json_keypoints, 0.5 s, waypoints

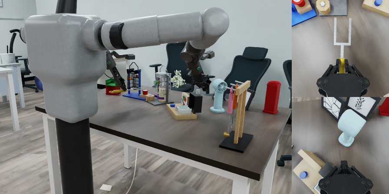R 551 -321 135, 64 -7 -76, -11 -99 0, 0. L 392 71 115, 41 -22 -89, -46 -89 1, 14. Camera -606 -781 417, 79 56 -26, 58 -81 0
{"right": {"points": [473.7, -312.7, 227.1, 551.8, -311.2, 135.5, 549.6, -331.1, 135.5]}, "left": {"points": [342.7, 98.0, 221.6, 384.0, 56.5, 115.5, 399.4, 86.4, 115.1]}}

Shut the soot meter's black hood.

{"right": {"points": [473.8, -312.7, 227.2, 551.8, -311.2, 135.5, 549.6, -331.1, 135.5]}, "left": {"points": [342.9, 102.9, 223.9, 387.9, 69.2, 117.4, 396.8, 87.1, 117.3]}}
